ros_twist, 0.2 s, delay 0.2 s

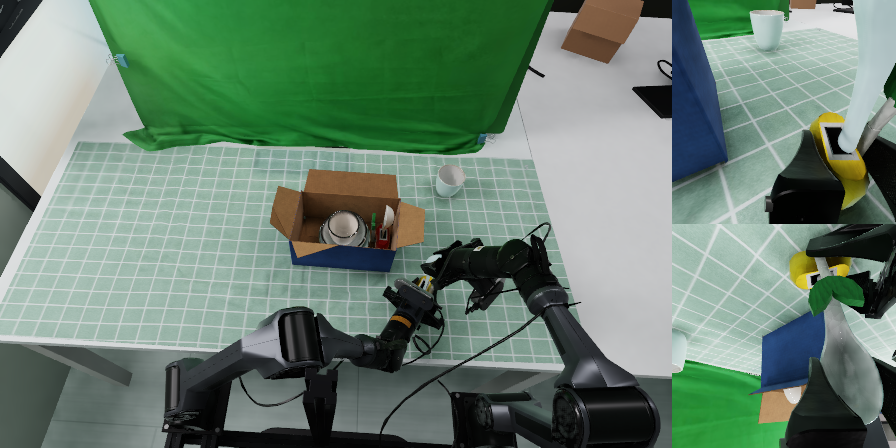R 278 -179 148, 37 46 -81, -74 67 5, 37. L 271 -183 27, 81 -48 -34, -50 -86 0, 42. Camera -121 29 938, 52 1 -85, 6 -100 3

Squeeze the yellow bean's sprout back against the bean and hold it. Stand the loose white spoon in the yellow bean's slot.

right_twist: {linear: {x: -0.001, y: 0.001, z: -0.021}, angular: {x: 0.02, y: 0.00, z: -0.02}}
right_gripper: {position: 0.031}
left_twist: {linear: {x: 0.000, y: 0.000, z: 0.000}, angular: {x: 0.00, y: 0.00, z: 0.00}}
left_gripper: {position: 0.035}
